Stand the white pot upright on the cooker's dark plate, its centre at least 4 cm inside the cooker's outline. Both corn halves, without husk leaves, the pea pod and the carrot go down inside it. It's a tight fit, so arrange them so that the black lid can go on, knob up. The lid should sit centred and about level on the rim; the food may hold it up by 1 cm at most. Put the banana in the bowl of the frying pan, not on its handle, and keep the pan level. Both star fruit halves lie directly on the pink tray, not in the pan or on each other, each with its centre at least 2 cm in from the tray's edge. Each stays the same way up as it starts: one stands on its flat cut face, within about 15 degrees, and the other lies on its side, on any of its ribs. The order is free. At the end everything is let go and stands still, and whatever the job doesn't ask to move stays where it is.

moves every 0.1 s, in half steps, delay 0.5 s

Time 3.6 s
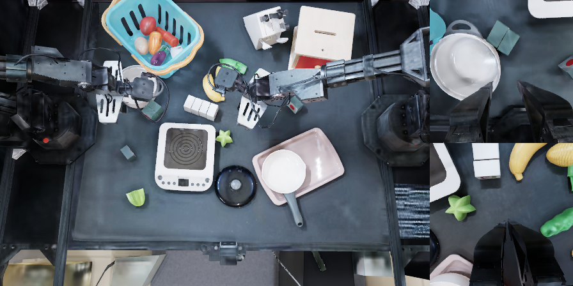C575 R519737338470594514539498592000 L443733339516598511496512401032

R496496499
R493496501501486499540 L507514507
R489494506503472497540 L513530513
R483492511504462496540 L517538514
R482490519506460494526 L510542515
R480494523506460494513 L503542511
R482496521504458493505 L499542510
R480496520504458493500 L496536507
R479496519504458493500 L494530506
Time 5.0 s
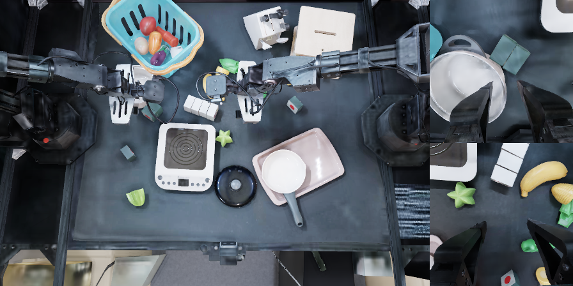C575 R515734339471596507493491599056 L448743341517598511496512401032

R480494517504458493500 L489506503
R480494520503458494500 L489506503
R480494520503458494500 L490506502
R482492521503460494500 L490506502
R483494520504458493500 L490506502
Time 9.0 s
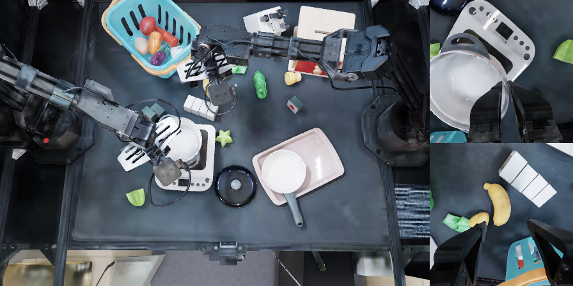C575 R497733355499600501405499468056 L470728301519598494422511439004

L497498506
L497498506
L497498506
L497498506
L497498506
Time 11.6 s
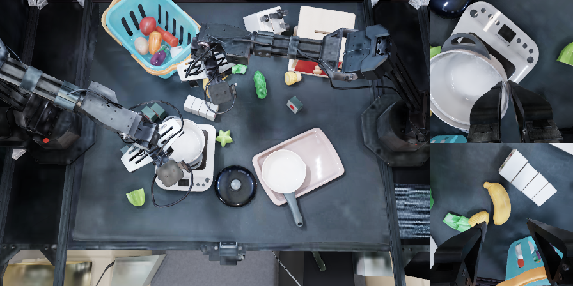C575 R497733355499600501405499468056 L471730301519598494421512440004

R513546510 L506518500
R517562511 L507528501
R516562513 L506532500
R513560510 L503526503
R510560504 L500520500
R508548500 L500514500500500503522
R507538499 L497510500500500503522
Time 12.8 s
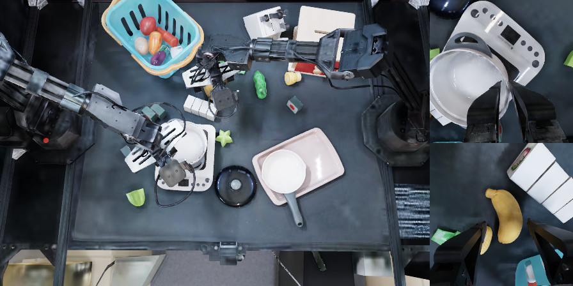C575 R499748357498600501405498468056 L473734302521598493421513440022

R506506500499500499472 L469440486486506494538
R506506500499500499472 L457452475474510492525
R506506500500500497473 L445468471467514490506
R506506500 L439488468463514489500
R506506500 L436502465460514489500
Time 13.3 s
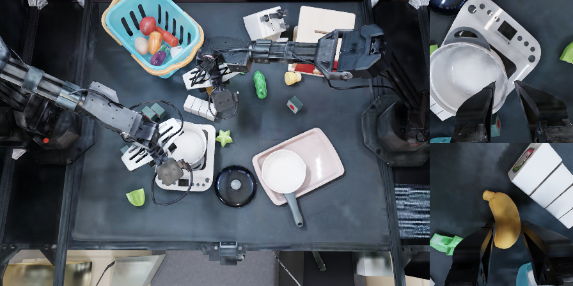C575 R499750357498600501405498468029 L469730302519598493421511440037

R506482491 L436518465462512490500
R504458484 L437530464462512493500
R520442474 L443542464462512493500
R529426464 L450546465462510493500
R548432460 L469556469473504499500
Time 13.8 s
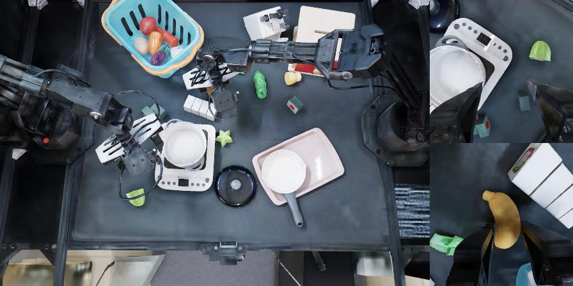C575 R499750357498600501405498468028 L458723296526591468415506448061

R562450457 L483562472486498503500
R565462451 L491546480496496507500
R565470446 L490526487499498507500
R560476436 L491512492499500507500
R559482432 L493510493499502507500
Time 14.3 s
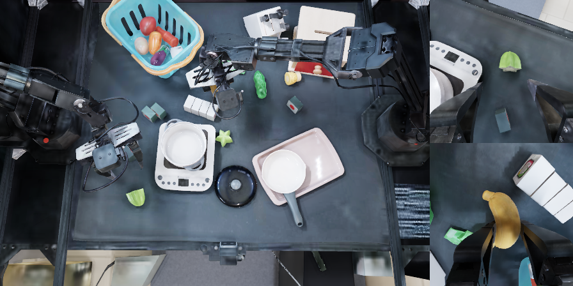C575 R503742354500600500405500468028 L448729290529578445409503458061

R553486429 L491510494499502507500
R552490427 L491508494
R547492426 L493508493
R549496425 L493508493
R546498425 L494508494
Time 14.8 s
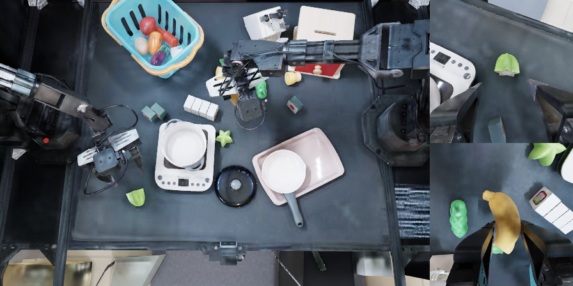C575 R516735345499600500405499468028 L447734288530576443410502456061

R547500423 L494508494
R546500422 L494506494
R545502423 L494506494
R545504423 L494506494
R545504423 L494506494
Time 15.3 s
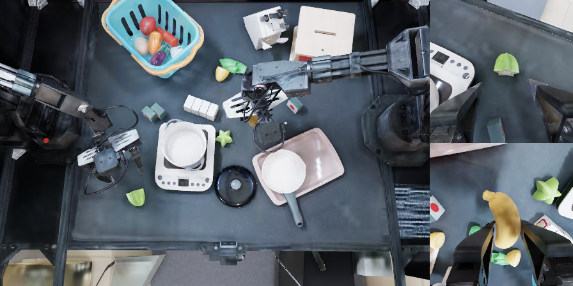C575 R527733328498600500405499468028 L447735288530576442410502456061

R545504423 L494506494
R545504426 L494506494
R532504450 L494506494
R529508459 L494506494
R527510462 L494506494
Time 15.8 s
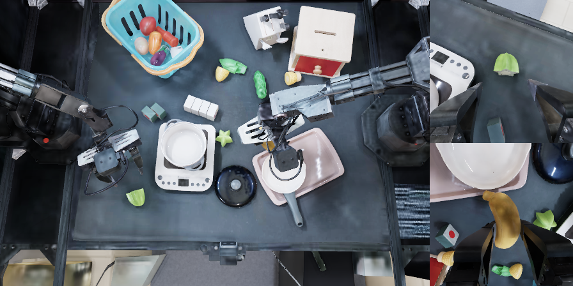C575 R535732312498600500405498469028 L447735288530576442410502456061

R529512459 L494506494
R524510464 L494506494
R520516477 L494506494
R514522486 L496506496
R513524487 L497504497
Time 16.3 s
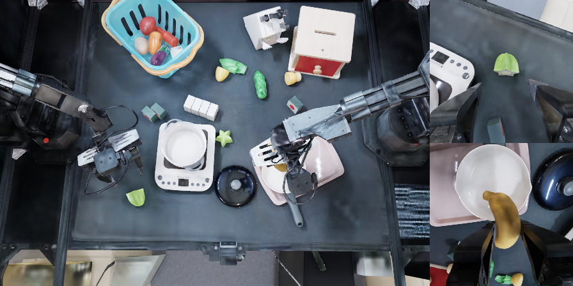C575 R540732302498600500405498468028 L447735288530576442410502456061

R511524489 L497502497
R514528489 L499502496
R515530490
R515528490 L497502497
R513524493
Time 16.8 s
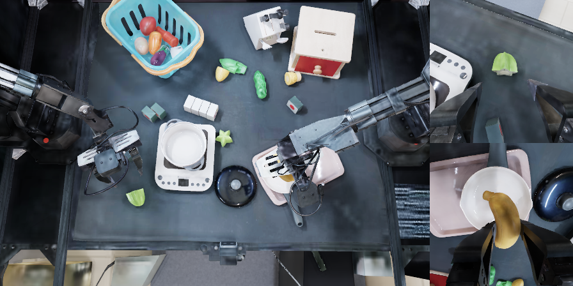C575 R543734296497600500405497468028 L447735288528577442410500456061

R511518494
R510514498
R511514497
R511514497
R511514497
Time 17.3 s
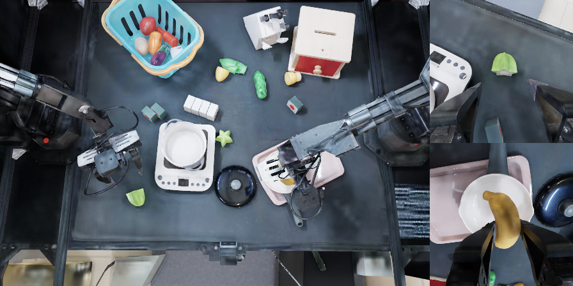C575 R543737294497600500405497468028 L446735287528577442410500456061

R511516497
R511514497
R511514497
R511514497
R511514497
R510512498
R511514497
R511514497
R511514497
R511514497
R511514497
R511512497
R511512497
R510514498
R511514497
R511512497
R511514497
R511514497
R511512497
R511514497
R517532500504496499490
R521552501507494499490
R520556500504496499490
R517552500
R514538500
R511530500
R511522500503500494514
R513518501503500494514
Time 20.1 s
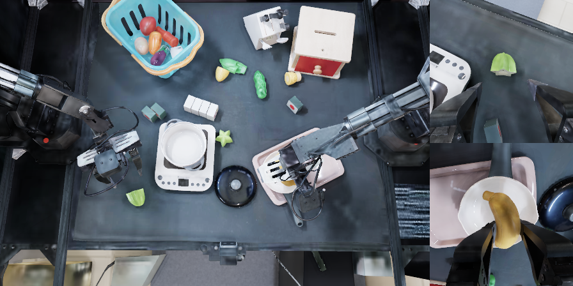C575 R544742294496600501406496466028 L446736287527577442410499457061

R511514500503498497512
R511512500
R513512498
R513512498
R513512498
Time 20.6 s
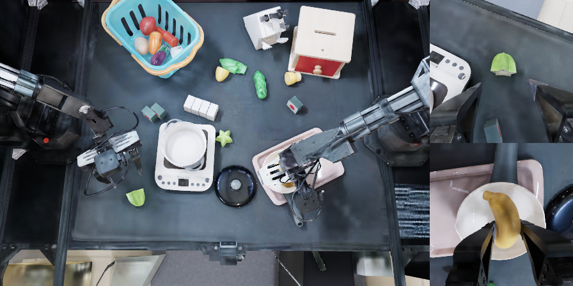C575 R545746294496600501406497466034 L446736287527577442410499457061

R513512498
R510510498
R503480500
R503452503
R492440506499514499521
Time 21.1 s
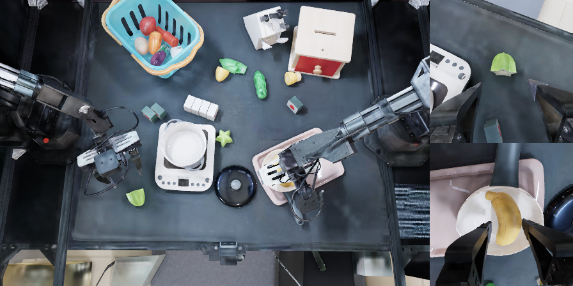C575 R545746295496600502406497466041 L446736287527577442410499457061

R479438507496526504521
R473450513496538504513
R468454519494544506500
R461458523494548506500
R456460524493548507500
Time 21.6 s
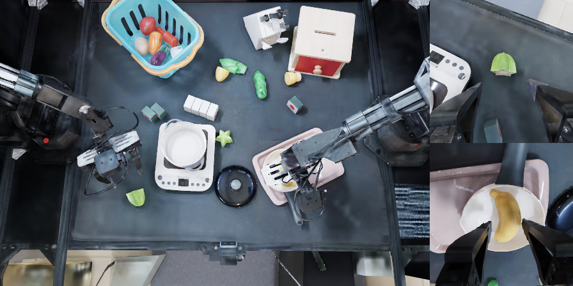C575 R547743295498600503406499466045 L446736287527577442410499457061

R452466529494548506500
R452472532494548506500
R458482526494546506500
R465488522493546504500
R469490517493548504500
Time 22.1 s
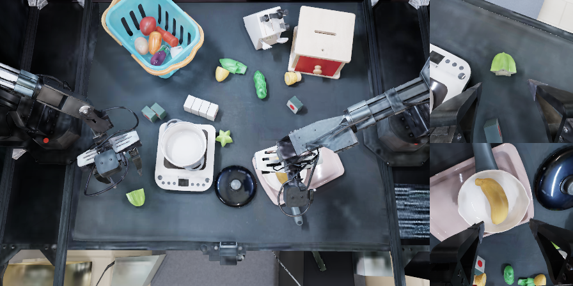C575 R542734298497600501400497495062 L446736287527577442410499457061

R469490517494548506500
R466490517494548506500
R466492520494546506500
R463492523494546506500
R463492523494546506500
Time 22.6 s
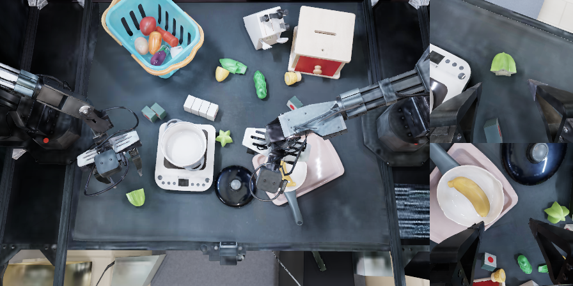C575 R534730303493600499405494531062 L446736287527577442410499457061

R462490522494548506500
R461490523494548506500
R461492523494546506500
R459492524496546507500
R461492526496546507500
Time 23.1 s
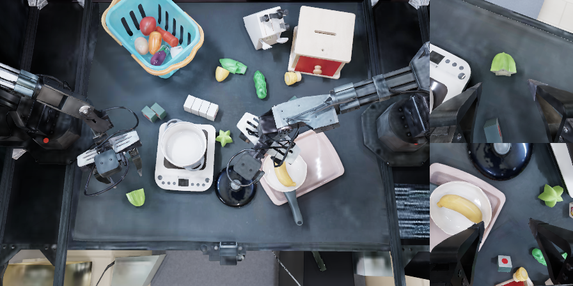C575 R529729307490600498422494563062 L446736287527577442410499457061

R459490527496546507500
R461492526496548507500
R459492527496548507500
R461492526496546507500
R465492524496546507500
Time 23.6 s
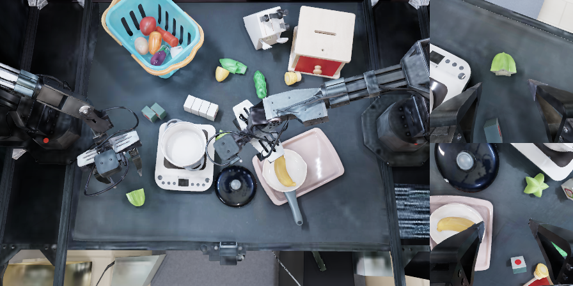C575 R523728311487599499450495586062 L446736287527577442410499457061

R468496522496546507500
R469496520496546507500
R472504517497530506500
R475508514500514506500
R479510513501504504500
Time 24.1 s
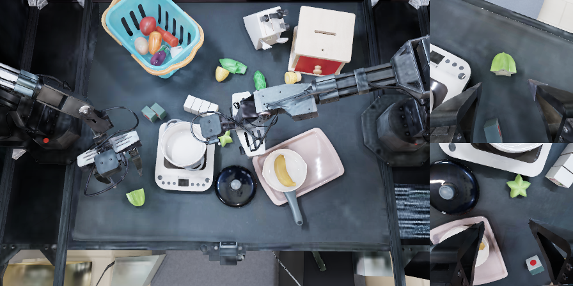C575 R516728316484599501488497599062 L446736287527577442410499457061

R479508513
R480506511
R482506513
R483508511
R485502510
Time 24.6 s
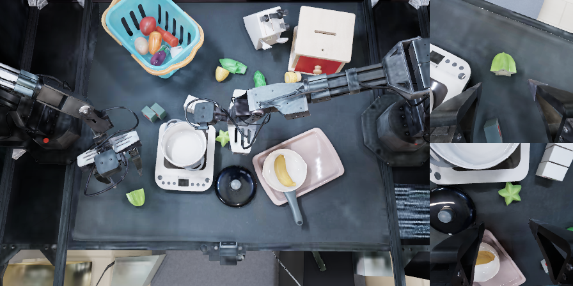C575 R513731317483599502507499600062 L446736287527577442410499457061

R487498510
R487494507
R487492507
R489492509
R489490509
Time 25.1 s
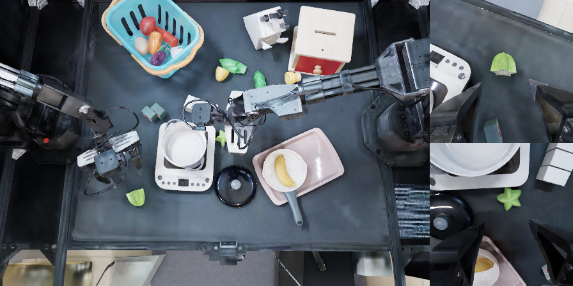C575 R511734318483599502508499600062 L446736287527577442410499457061

R489490509
R489490509
R489490509
R493494507
R494496503
R496496501
R497496500
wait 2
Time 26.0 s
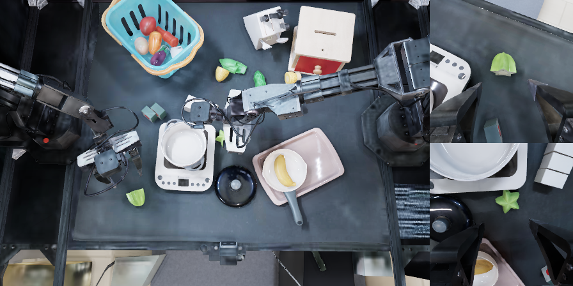C575 R510734319483598502508499600062 L446736287527577442410499457061

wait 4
R494520500
R492542500500502500500
R492562500
R497568500
R500566500
R501564501
R504550501
R504540501
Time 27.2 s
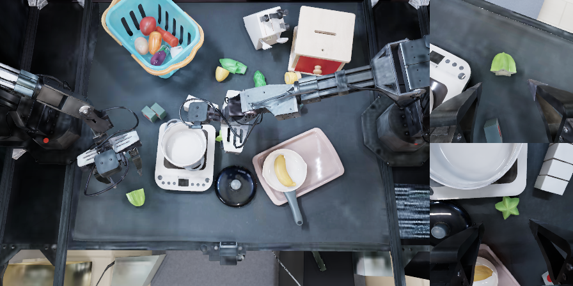C575 R508737319480598502508499600062 L446736287527577442410499457061

R507528501
R509522503
R510518501500504497460
R510514501500504497460
R511514500500502497460
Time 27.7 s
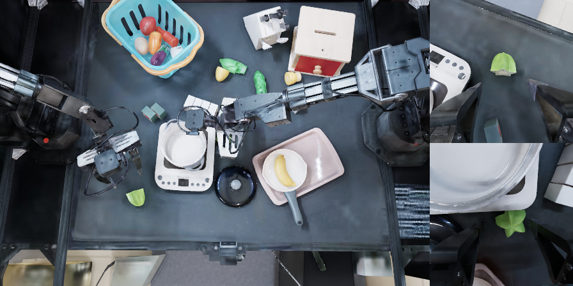C575 R506747319480598502508499600062 L446736287527577442410499457061

R511514500499502496460
R513512501499502496460
R510512501500502497460
R511512500
R511512500
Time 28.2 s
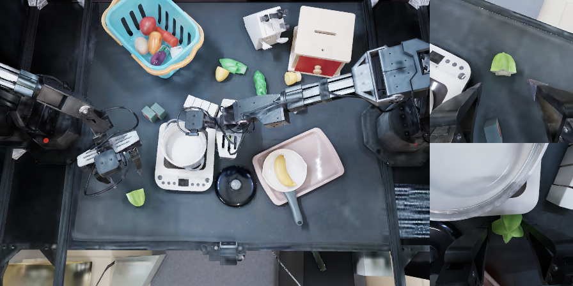C575 R505749319480598502508499600041 L446736287527577442410499457061

R513512501
R510512501
R527492501
R544472501
R562456497499504496490
R568448491499506499490
R576456482499510499490
R582468474500512497490
R585476468500512497490
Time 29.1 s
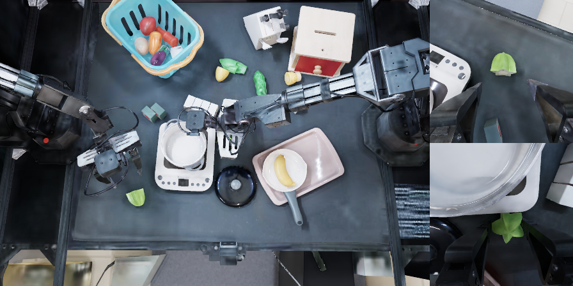C575 R507748319480598502508499600041 L446736287527577442410499457061

R586480467500510497490
R586482470501510499490
R586486470500510497490
R586492467500510497490
R589496470500512497490
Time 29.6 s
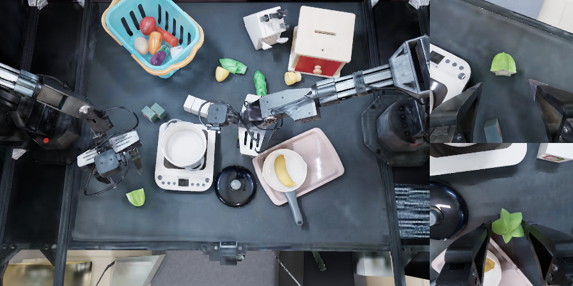C575 R522738317481598503517500599041 L446736287527577442410499457061

R590502471501512496490
R590506471501510496490
R589512472501510496490
R590514474501512496490
R590518474503512494490
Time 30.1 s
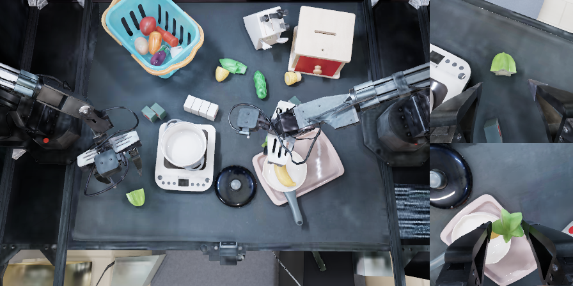C575 R537734311480598504525501597041 L446736287527577442410499457061

R589520475503510494490
R563520484503506494490
R556522488503506494490
R554524491503508494490
R555526490503506494490
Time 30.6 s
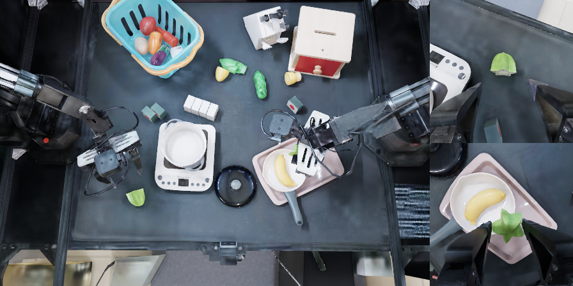C575 R554733305480598505535502594041 L446736287527577442410499457061

R544524493503504494490
R532528495504502496490
R525532500506500494490
R524534501506500494490
R523534503504500493490
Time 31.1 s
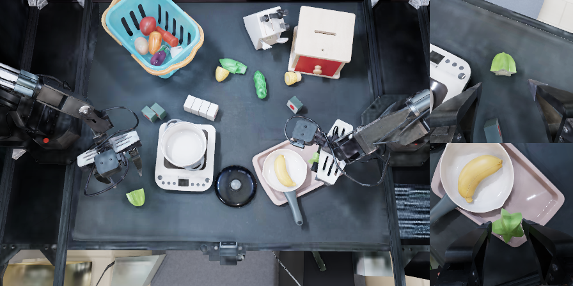C575 R567735300481598506542503591041 L446736287527577442410499457061

R521534504504500493490
R521532504504500493490
R520532503504500496490
R520528503504500496490
R518522504506498494490
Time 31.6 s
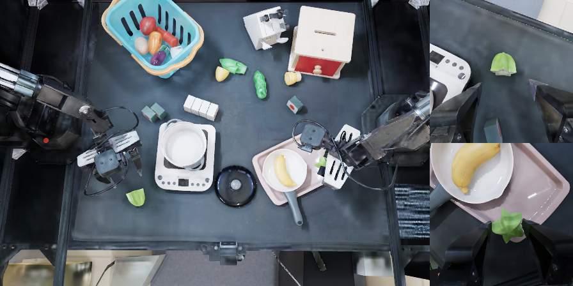C575 R570738299480598506543503590041 L446736287527577442410499457061

R514518506504498493490
R514518506504500493490
R516518507504500493490
R516518507504500493490
R513516507506500494490
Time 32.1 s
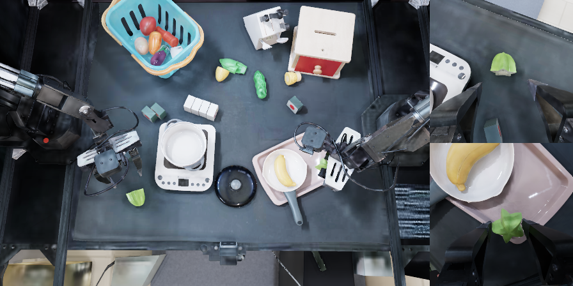C575 R571740298480598506543504590041 L446736287527577442410499457061

R514516506506500494490
R513516507504500493490
R514516506504498493490
R516516507504500493490
R513514507506500494490
R513514507506500494490
R513514507504500493490
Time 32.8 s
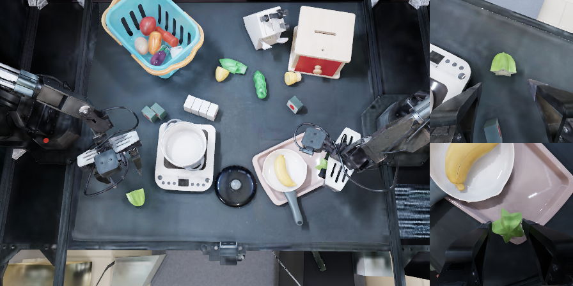C575 R571741298480598506543503590041 L446736287527577442410499457061

R513514507503500494490
R514516506503500494490
R513514507504500496490
R513514507506500494490
R514514508506500494490
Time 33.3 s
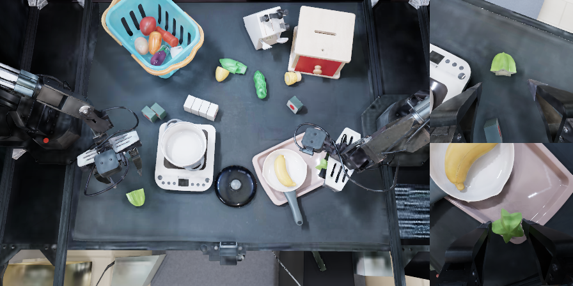C575 R571741298481598506543503590041 L446736287527577442410499457061

R514516508504500493490
R513514507503500494490
R514514506504500493490
R513514507506500494490
R513514507504500496490
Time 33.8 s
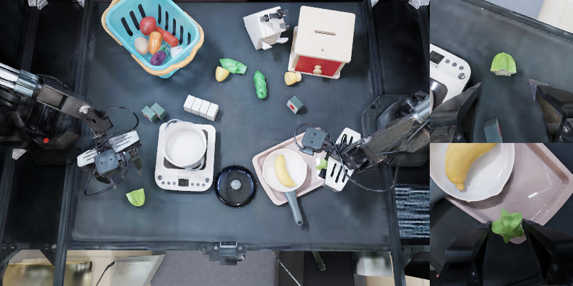C575 R571741298481598506543503590041 L446736287527577442410499457061

R513514507504498496490
R513514507503500494490
R514514506504498493490
R511520517506506500490 L507516487499506499500
R513526527507510507490 L515532476500514500500
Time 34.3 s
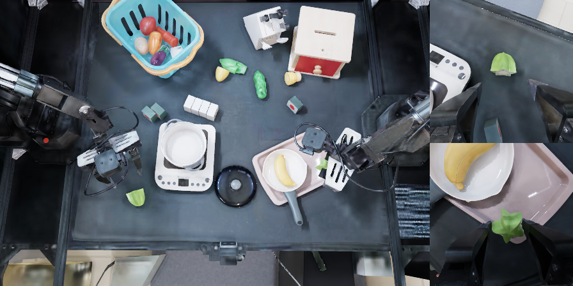C575 R571741298481598506543503590041 L446736287527577442410499457061

R512530525507508507490 L518542467500516500500
R513534515507502501490 L519538463500516500500
R514538511506500497490 L521534464499508499500
R514540508506500494490 L518530467
R516536510506500494490 L514522474
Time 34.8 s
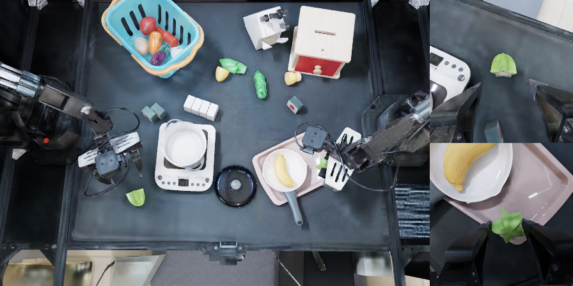C575 R571742299479598507545504589041 L447737286526577441409500459061

R517530508506500494490 L513514479
R516522507506498494514 L511506486
R516518507504498493514 L508502489
R517518508504500493512 L507498493499500499460
R517516508504500493500 L506496494499502499460
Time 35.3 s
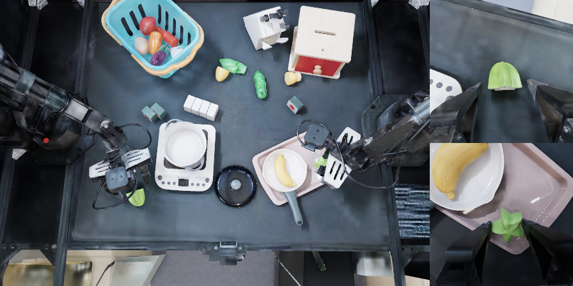C575 R571746301475596508548505588041 L449746280521577440406499467061

R516516510506500494500 L507494496499502499460
R516516510506500494500 L504494496499500499461
R518518510506498494500 L504494496499500499461
R517518508504500493500 L506494497497500497461
R517492508504500493500 L504496496
